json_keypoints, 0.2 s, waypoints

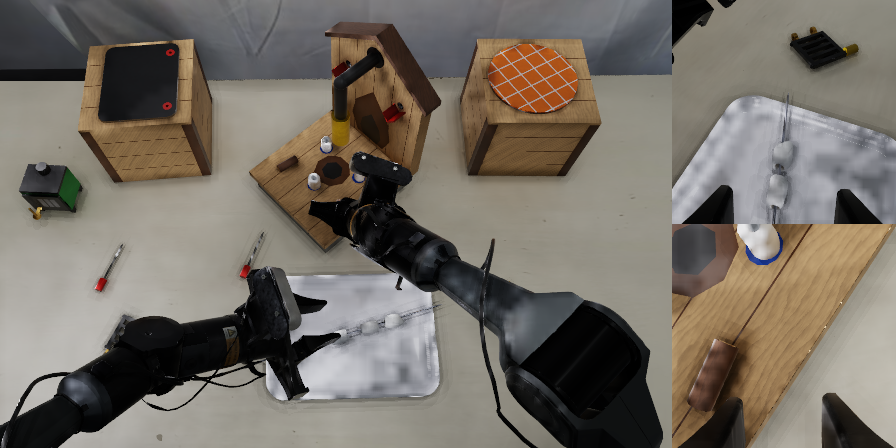R 394 -26 90, 52 8 -85, -20 -96 -21, 31. L 212 28 152, 31 -78 -54, -93 -36 0, 38. Camera 4 6 852, 45 0 -89, 0 -100 -1
{"right": {"points": [330.9, -35.5, 192.2, 398.6, -1.3, 95.8, 388.5, -50.0, 84.9]}, "left": {"points": [175.5, 122.3, 216.6, 185.2, 17.6, 151.8, 239.3, 38.8, 151.7]}}

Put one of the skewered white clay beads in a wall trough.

{"right": {"points": [320.9, -55.9, 194.8, 381.2, -26.5, 92.1, 360.9, -72.7, 80.0]}, "left": {"points": [174.8, 122.4, 215.8, 184.6, 17.6, 151.0, 239.6, 39.2, 151.3]}}
